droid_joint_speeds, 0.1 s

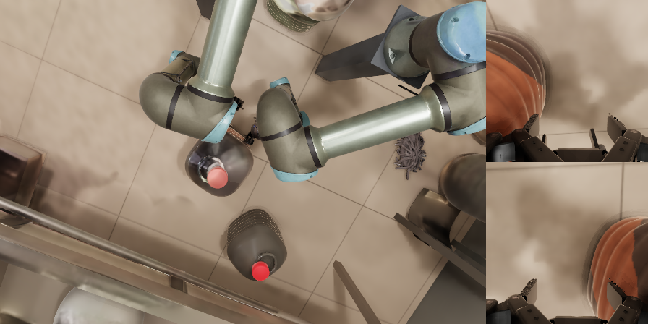R joints -133 17 87 -207 -95 53, -413 -73 128, -11 21 -97, -99 9 13, 88. L joints 277 13 95 -208 -66 -72, -394 11 177, -9 -42 -90, 99 -14 -3, 87. Camera -314 85 1531, -18 -14 -97, 43 -90 5

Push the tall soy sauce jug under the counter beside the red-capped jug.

[-0.04, 0.05, 0.02, -0.07, 0.00, -0.03, 0.00, 0.00, 0.00, 0.02, 0.00, 0.00, 0.00, 0.01]
